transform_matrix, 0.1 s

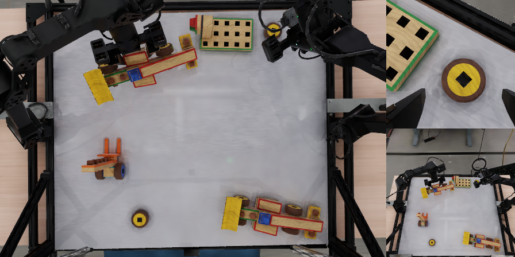R 279 -267 51, 42 27 -87, 53 -85 0, 71. L 196 143 103, -21 -1 -98, -30 95 5, 63. Camera 0 -11 858, 0 0 -100, -1 -100 0
right matrix: 0.738 0.528 0.421 0.279 0.456 -0.849 0.266 -0.267 0.498 -0.004 -0.867 0.051; gripper: 0.071
left matrix: -0.931 -0.300 -0.208 0.196 -0.304 0.953 -0.013 0.143 0.202 0.051 -0.978 0.103; gripper: 0.063

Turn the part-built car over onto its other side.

right matrix: 0.735 0.532 0.420 0.284 0.461 -0.847 0.266 -0.266 0.497 -0.002 -0.867 0.041
left matrix: -0.808 -0.407 -0.425 0.195 -0.372 0.913 -0.166 0.171 0.456 0.024 -0.890 0.079; gripper: 0.022
